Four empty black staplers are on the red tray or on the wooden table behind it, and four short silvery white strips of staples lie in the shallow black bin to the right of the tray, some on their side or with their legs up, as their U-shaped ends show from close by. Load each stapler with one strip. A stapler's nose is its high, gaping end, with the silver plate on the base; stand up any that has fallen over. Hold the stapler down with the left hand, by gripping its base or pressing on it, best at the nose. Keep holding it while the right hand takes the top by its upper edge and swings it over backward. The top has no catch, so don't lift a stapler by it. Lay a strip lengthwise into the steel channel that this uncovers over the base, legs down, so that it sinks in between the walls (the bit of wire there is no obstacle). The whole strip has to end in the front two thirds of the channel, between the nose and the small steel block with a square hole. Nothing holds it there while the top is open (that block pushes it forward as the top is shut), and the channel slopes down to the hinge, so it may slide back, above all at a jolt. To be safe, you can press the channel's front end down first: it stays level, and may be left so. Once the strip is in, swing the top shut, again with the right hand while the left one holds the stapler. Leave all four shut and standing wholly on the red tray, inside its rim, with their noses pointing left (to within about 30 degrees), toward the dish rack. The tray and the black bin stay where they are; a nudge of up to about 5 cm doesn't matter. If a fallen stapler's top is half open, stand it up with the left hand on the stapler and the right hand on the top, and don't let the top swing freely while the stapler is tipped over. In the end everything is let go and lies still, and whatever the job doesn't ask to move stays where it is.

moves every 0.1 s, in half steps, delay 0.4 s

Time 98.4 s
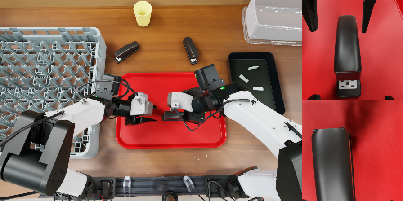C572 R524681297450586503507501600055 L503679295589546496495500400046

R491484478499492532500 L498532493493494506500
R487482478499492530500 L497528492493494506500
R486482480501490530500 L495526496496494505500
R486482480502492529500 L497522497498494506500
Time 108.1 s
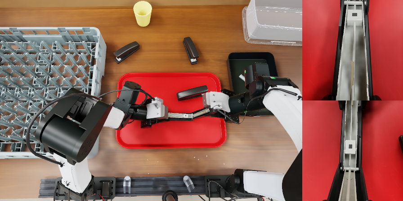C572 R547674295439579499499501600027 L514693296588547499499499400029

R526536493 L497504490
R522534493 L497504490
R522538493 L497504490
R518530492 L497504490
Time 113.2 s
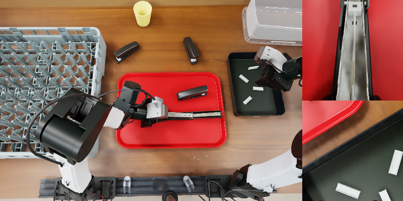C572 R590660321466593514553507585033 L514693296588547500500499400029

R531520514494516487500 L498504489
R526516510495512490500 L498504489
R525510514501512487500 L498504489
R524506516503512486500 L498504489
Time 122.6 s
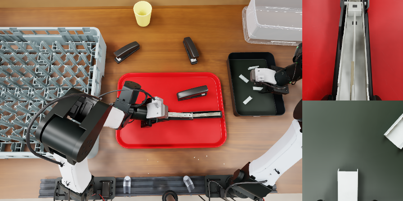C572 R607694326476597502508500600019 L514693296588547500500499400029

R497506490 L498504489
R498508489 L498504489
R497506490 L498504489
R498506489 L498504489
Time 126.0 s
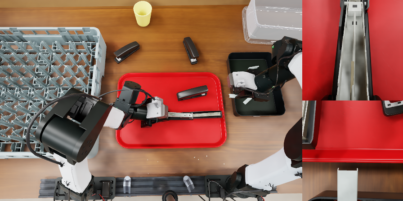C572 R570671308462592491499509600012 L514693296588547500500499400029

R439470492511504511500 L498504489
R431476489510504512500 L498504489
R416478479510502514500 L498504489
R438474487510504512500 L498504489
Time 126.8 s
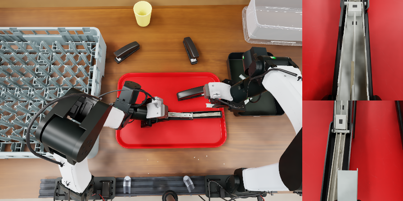C572 R550673299456589489495509599012 L514693296588547500500499400029

R423494488506510517500 L498504489
R431494489503510516500 L498504489
R455484496503510514500 L498504489
R462482505506510513500 L498504489
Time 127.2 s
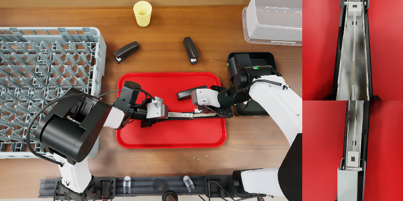C572 R538677295452587491494507600012 L514693296588547500500499400029

R463484512508510514500 L498504489
R462486511508506514500 L498504489
R467486509506506513500 L498504489
R471484508507506511500 L498504489
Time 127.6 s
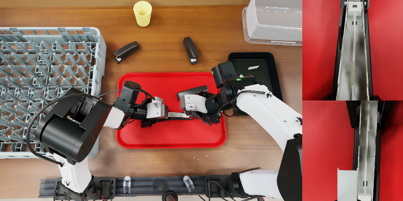C572 R531680293450586492498508600012 L514693296588547500500499400029

R475486510507504511500 L498504489
R477486515507504509500 L498504489
R480486520509504510500 L498504489
R480488520507504509500 L498504489
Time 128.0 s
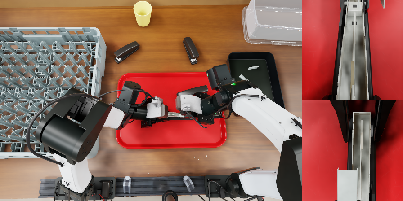C572 R528682294448585494500507600012 L514693296588547500500499400029

R482488513505502508500 L498504489
R486484510503502508500 L498504489
R488482508503500508500 L498504489
R488480510506500507500 L498504489
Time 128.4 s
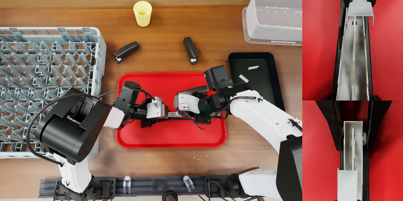C572 R526683296446584498501504600012 L514693296588547500500499400029

R488480510506500507500 L498504489
R488480510506500507500 L498504489
R490480509506500507500 L498504489
R490482509506500507500 L498504489
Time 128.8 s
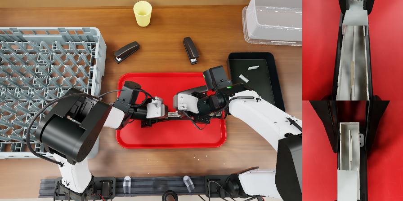C572 R526683295446584497502504600012 L514693296588547500500499400029

R493482508505500504500 L498504489
R495486507 L498504489
R498490506 L498504489
R500492506 L498504489
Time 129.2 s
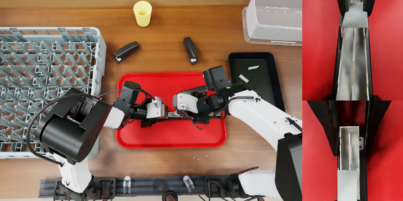C572 R525683296445583498502504600012 L514693296588547500500499400029

R500494506 L498504489
R500494506 L498504489
R500496504 L498504489
L498504489
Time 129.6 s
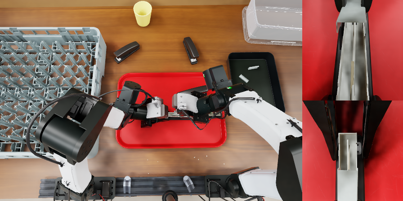C572 R525682296444583499502503600012 L514693296588547500500499400029

L498504489
L498504489
R493504497502498501500 L498504489
R488508493 L498504489
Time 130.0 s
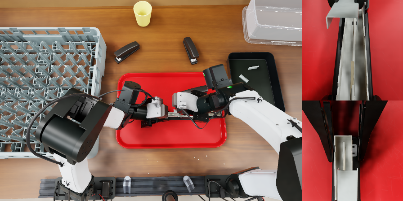C572 R524681297444583500502502600012 L514693296588547500500499400029

R485510488 L498504489
R490512488498498499500 L498504489
R497516486 L498504489
R501518487 L498504489
R502522488 L498504489
R503524486494500498500 L498504489
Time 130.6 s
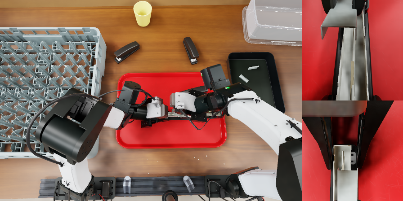C572 R522681297443582500500500600012 L514693296588547500500499400029

R506528485493500497500 L498504489
R506532483493500497500 L498504489
R505534481493500497500 L498504489
R506538479491500496500 L498504489
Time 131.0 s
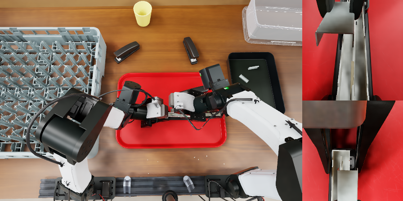C572 R521680298443582501500498600012 L514693296588547500500499400029

R507536477489500496500 L498504489
R507534477489500496500 L498504489
R507532477489500496500 L498504489
R507532477489500496500 L498504489
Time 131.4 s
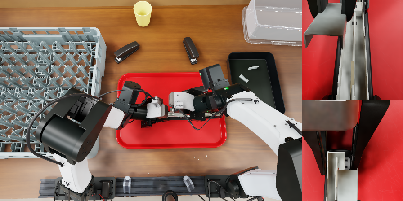C572 R521681298442582502500497600012 L514693296588547500500499400029

R507532477489500496500 L498504489
R506526483491500496500 L498504489
R504514491 L498504489
R501506496 L498504489
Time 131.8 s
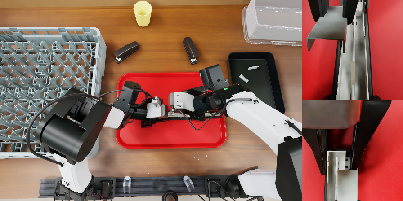C572 R521682298442582502500498600012 L514693296588547500500499400029

L498504489
L498504489
L498504489
L498504489
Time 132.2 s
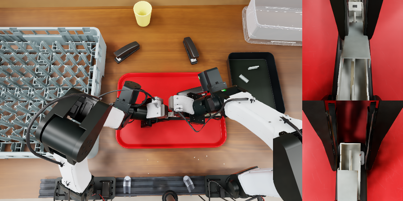C572 R522685295444583498500502600012 L514693296588547500500499400029

L498504489
R500494500 L498504489
R500486500 L498504489
R501482503 L498504489
R499480508 L498504489
R498480512 L498504489
R496482516507500503500 L498504489
R496484516507500503500 L498504489
R497486514506500502500 L498504489
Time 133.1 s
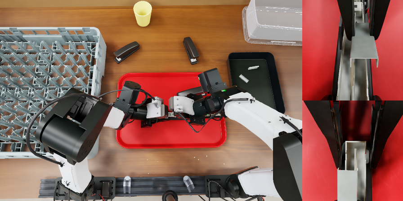C572 R522685294444583496500504600012 L514693296588547500500499400029

R498490512506500502500 L498504489
R498492512506500502500 L498504489
R498496512 L498504489
R498500510 L498504489
R500500506 L498504489
L498504489
L498504489
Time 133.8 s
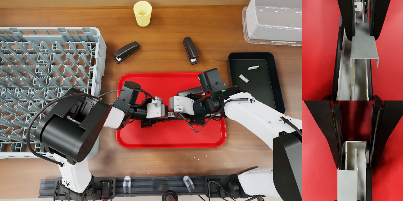C572 R522685295444583497500503600012 L514693296588547500500499400029

L498504489
L498504489
L498504489
L498504489
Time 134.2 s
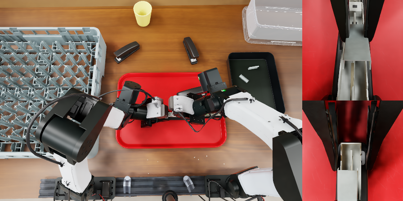C572 R522685295444583498500503600012 L514693296588547500500499400029

L498504489
L498504489
L498504489
L498504489
L498504489
L498504489
R500492500 L498504489
R500484500 L498504489
R499482502 L498504489
R497478507 L498504489
R496478511 L498504489
R495480513506500502500 L498504489
R494482515508500501500 L498504489
R494486515508500501500 L498504489
R497488514 L498504489
R497492514 L498504489
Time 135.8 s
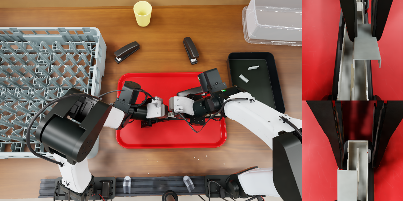C572 R522685294444583496500504600012 L514693296588547500500499400029

R498494512 L498504489
R498498510 L498504489
R500498506 L498504489
R500500504 L498504489
L498504489
L498504489
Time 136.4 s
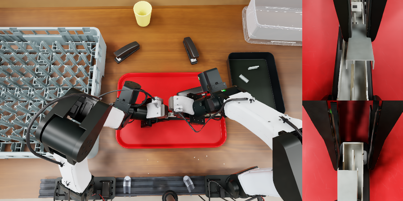C572 R522685295444582498500502600012 L514693296588547500500499400029

L498504489
L498504489
L498504489
L498504489
L498504489
L498504489
L498504489
L498504489
L498504489
R500498500500500500512 L498504489
R500498500500500500512 L498504489
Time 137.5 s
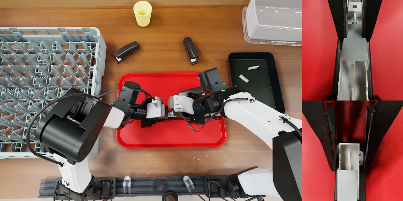C572 R522685296444583499500502600012 L514693296588547500500499400029

R500498500499500502507 L498504489
L498504489
L498504489
L498504489
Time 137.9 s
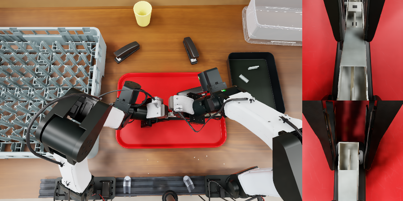C572 R522685296444583499500501600022 L514693296588547500500499400029

R504476501 L498504489
R506452500 L498504489
R532450506503500503536 L498504489
R556450521512502507536 L498504489
R561464521512500507517 L498504489
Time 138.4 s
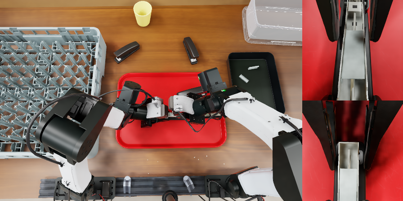C572 R523685294445583496500505600022 L514693296588547500500499400029

R563480515512496507500 L498504489
R566490512512494507500 L498504489
R569494511512494507500 L498504489
R571502505511494506500 L498504489
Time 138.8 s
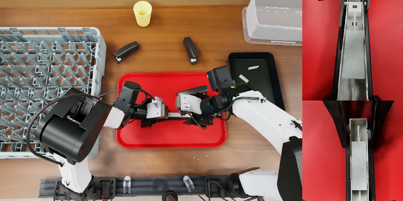C572 R531681294445584496504507600058 L514693296588547500500499400029

R574508502511492506500 L498504489
R557508502509492505500 L498504489
R551508502509492505500 L498504489
R544506502507492505500 L498504489
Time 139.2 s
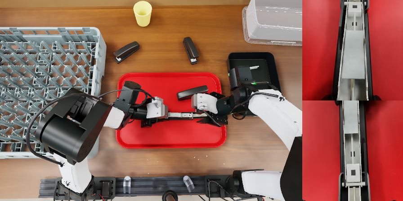C572 R545682295444583499505504600058 L514693296588547500500499400029

R539502504505494504500 L498504489
R521510506505494504500 L498504489
R511516506505496504500 L498504489
R504520501 L498504489
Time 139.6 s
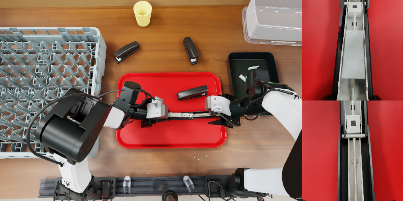C572 R553684294443582499504504600058 L514693296588547500500499400029

R503512499 L498504489
R500514494 L498504489
R501516496 L498504489
R500520496 L498504489
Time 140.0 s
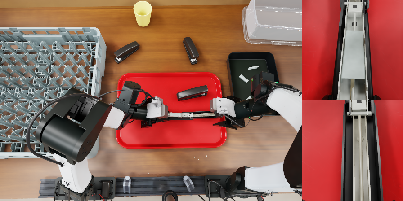C572 R556687294442582498502503600058 L514693296588547500500499400029

R500516494 L498504489
R501514496499500502500 L498504489
R503516499 L498504489
R501512498 L498504489
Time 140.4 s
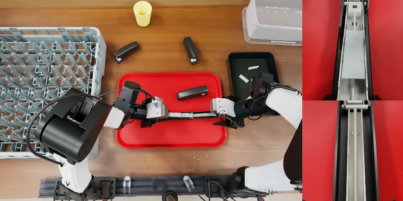C572 R556689295442582499501503600058 L514693296588547500500499400029

R500508494 L498504489
R500504494 L498504489
R500504494 L498504489
R500504494 L498504489
